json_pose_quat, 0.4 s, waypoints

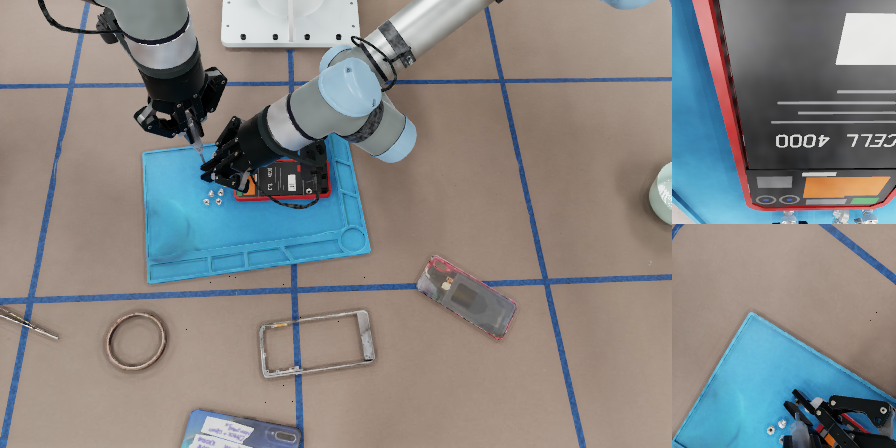R 394 -150 138, 0 0 -100, -60 80 0, 15. L 396 -144 21, 0 -72 -70, 100 0 0, 15. Camera 847 -4 805, -41 7 -91, 6 100 5
{"right": {"position": [0.394, -0.150, 0.138], "rotation": [0.001, -0.317, 0.948, -0.002], "gripper": 0.015}, "left": {"position": [0.396, -0.144, 0.021], "rotation": [0.274, 0.651, 0.652, -0.276], "gripper": 0.015}}

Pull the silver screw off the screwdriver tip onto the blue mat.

{"right": {"position": [0.395, -0.150, 0.138], "rotation": [0.000, -0.004, 1.000, -0.004], "gripper": 0.000}, "left": {"position": [0.395, -0.139, 0.033]}}
